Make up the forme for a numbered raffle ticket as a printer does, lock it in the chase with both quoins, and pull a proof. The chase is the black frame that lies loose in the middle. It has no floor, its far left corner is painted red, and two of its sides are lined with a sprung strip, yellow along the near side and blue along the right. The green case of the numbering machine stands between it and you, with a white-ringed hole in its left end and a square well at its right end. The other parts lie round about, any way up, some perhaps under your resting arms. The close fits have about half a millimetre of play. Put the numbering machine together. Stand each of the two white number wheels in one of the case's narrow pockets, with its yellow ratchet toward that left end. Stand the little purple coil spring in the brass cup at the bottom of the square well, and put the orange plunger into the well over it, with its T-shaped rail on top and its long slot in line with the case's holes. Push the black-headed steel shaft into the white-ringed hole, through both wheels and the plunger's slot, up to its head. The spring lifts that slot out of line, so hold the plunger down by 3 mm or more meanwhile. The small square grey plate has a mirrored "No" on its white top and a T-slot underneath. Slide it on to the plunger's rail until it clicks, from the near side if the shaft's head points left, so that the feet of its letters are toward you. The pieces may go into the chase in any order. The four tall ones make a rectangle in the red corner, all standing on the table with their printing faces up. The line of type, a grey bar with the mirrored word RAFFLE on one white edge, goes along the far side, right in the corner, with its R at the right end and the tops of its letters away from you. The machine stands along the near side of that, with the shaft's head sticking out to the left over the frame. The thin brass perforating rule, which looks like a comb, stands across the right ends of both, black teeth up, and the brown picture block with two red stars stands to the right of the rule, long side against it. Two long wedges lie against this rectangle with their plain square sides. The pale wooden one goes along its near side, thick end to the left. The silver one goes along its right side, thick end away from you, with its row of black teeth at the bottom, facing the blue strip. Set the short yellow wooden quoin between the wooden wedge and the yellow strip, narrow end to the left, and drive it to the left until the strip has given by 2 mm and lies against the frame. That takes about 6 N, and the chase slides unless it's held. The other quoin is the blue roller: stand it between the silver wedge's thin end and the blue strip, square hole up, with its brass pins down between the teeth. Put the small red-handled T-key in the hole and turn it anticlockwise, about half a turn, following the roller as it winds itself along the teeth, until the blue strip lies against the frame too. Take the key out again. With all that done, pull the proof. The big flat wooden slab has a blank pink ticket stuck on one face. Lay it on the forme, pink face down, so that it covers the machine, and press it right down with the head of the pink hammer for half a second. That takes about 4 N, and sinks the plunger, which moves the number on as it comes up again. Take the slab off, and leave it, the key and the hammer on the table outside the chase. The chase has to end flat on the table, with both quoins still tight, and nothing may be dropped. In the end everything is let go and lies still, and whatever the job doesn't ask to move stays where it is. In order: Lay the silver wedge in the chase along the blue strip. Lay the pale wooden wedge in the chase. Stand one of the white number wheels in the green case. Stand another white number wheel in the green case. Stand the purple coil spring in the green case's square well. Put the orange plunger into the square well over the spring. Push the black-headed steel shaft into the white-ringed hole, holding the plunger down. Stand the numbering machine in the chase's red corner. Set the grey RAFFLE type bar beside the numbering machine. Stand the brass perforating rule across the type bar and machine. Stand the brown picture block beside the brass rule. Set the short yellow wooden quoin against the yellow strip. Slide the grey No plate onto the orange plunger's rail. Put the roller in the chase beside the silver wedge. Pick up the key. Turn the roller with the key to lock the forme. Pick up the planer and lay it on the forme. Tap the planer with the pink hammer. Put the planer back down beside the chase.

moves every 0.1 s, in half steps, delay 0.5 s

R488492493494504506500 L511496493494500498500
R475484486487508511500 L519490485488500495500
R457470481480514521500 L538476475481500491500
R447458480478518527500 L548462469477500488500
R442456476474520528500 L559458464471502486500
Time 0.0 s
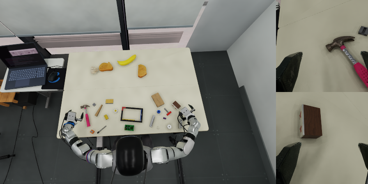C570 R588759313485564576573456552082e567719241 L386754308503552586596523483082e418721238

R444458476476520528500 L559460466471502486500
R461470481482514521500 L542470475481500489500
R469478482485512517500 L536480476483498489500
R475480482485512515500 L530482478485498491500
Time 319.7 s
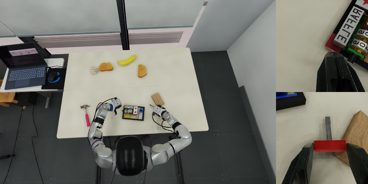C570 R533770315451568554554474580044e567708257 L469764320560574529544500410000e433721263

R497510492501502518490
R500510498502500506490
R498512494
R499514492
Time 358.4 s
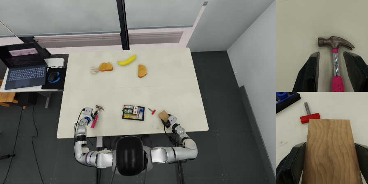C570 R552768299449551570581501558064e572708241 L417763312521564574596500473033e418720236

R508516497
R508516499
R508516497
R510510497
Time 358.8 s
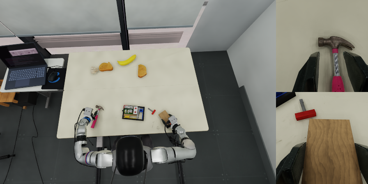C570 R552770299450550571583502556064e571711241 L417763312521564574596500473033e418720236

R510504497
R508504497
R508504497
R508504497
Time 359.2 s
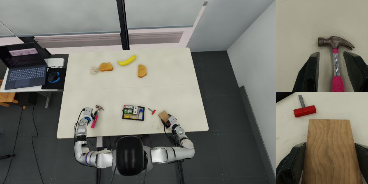C570 R552773299450550571583502556064e570713241 L417763312521564574596500473033e418720236

R506504496
R506504496
R504502496
R504502496
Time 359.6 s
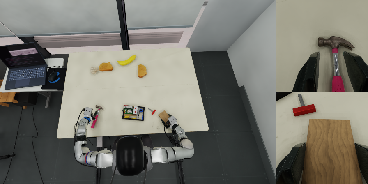C570 R552773299450550571582501557064e570714241 L417763312521564574596500473033e418720236

R502502496
R504502496
R502502498
hold
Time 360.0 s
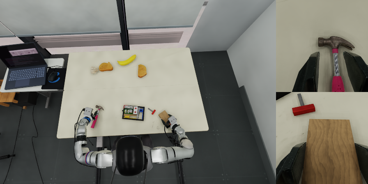C570 R553773299450550571582501557064e570714241 L417763312521564574596500473033e417720236

hold
R500502498498500500514 L516496495500510500540
R502502498498500500509 L533492492502520498540
R500486500500500500505 L553488486504532498534
R500468504 L563486482504538496515
R484448503502490502500 L568484481504542498506
R468438506502482504500 L570484481504544496500
R451442507502472502510 L568486479504544496500
R436454503500464502510 L568486479504542496500
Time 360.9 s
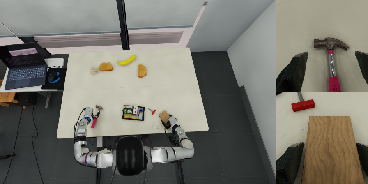C570 R554774298451552570582501557073e570712241 L421761311528563573594498465076e417719236

R430458503500458502506 L568482481506542498500
R432460501498456500500 L570482481506544498500
R442466502498462500500 L568484481504542498500
R454472501500468500500 L561488482504538496500
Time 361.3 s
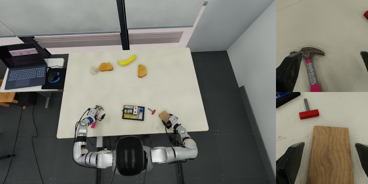C570 R551765298445553565577500564076e572705242 L433758308547560565582497443081e416718235

R468480500500478500500 L545492483502530498500
R482484503502488500500 L539498487502524498500
R490488505 L535502486502522498500
R493490508 L533502490502520498500
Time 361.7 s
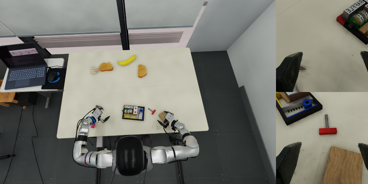C570 R540759299431553549559502581081e573701244 L444754305563557553565499424081e416717236

R493490508 L527502490502516498500
R493490508 L521504493500512498500
R493490510 L514510495500508498500
R495492508 L508516497
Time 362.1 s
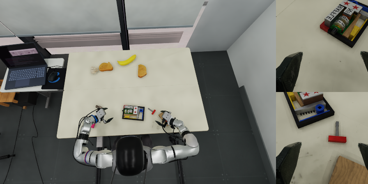C570 R537757298428554542552503585081e572700246 L451753303571555543552500415081e417718238

R496496504 L504520498
L504516498
L504512498
L504506498
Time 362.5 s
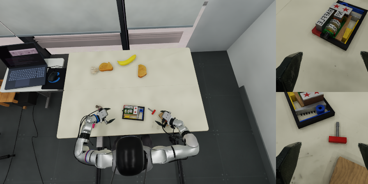C570 R536757298427554542552502586081e572700246 L455753302575554538545500411081e417718240

L504504498
L504502498
L504502498
L504502498
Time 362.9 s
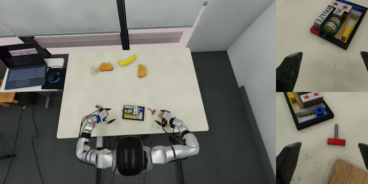C570 R536756298427553543551502586081e572700246 L455756302575554538545500411081e418720240

hold
hold
hold
hold
hold
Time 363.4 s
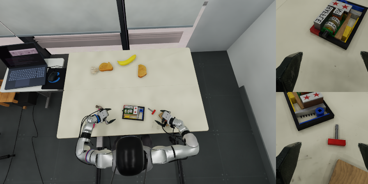C570 R536756298427553543551502586081e572700246 L455756302575554538545500411081e418720240

hold
hold
hold
hold
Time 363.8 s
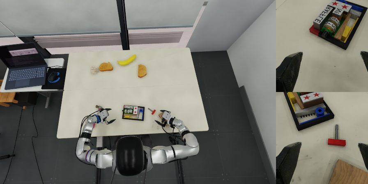C570 R536756298427553543551502586081e572700246 L455756302576554538545500410081e418720240

hold
hold
hold
hold
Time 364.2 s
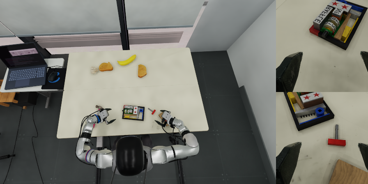C570 R536756298427553543551502586081e572700246 L455756302576554538544500410081e418720240

done
